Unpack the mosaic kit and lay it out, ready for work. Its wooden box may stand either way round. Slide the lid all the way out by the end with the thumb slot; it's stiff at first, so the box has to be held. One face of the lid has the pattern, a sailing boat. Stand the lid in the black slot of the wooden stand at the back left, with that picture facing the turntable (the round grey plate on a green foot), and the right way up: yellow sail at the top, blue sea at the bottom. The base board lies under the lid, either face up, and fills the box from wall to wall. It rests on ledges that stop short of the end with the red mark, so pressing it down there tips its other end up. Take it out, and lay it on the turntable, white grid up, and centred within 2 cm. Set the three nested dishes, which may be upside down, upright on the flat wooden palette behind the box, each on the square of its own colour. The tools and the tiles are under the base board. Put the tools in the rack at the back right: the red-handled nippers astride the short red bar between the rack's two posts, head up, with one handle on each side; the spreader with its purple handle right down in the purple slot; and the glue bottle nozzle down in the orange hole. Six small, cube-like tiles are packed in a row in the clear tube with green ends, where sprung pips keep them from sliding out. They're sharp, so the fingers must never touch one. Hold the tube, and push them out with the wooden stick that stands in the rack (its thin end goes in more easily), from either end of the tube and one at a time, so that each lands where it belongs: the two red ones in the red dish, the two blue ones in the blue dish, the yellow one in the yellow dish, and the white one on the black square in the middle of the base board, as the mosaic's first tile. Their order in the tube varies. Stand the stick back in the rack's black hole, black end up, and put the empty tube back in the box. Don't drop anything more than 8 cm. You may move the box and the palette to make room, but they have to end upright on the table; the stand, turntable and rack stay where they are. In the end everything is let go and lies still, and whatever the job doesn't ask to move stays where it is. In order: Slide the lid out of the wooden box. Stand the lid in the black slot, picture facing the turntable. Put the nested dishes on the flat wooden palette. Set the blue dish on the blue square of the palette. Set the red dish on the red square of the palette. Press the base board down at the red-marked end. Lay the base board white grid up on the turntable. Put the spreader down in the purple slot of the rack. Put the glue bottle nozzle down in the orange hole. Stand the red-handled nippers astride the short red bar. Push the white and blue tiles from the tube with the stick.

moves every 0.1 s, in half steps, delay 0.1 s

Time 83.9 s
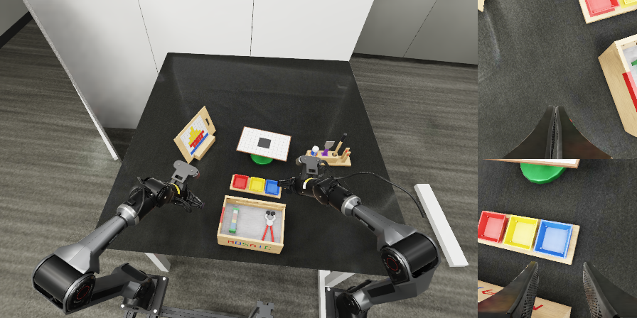C555 R554715371476584549597525505039 L467705355521588542589500455000

R468508364426512479500
R453518376424512479500
R433538402428508482500
R424552421432506484500
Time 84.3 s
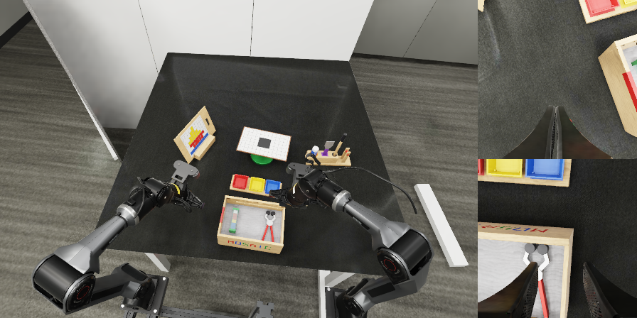C555 R549715352489598515599513491039 L467705355521588542589500455000

R433550444449502489500
R444544459461502491500
R467526471476500496500
R484510477486500497500
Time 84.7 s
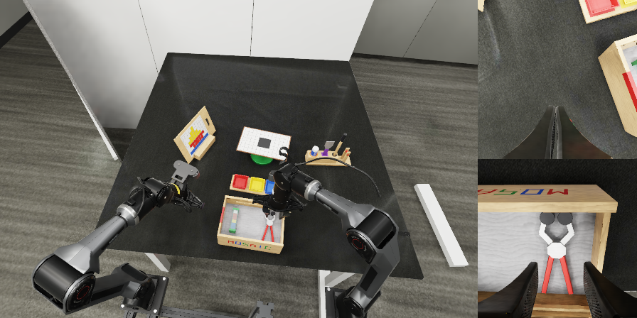C555 R538724346495599490599504486039 L467705355521588542589500455000

R494500480492498499500
R494498482494498501500
R496498482494498501500
R496498482494498499500
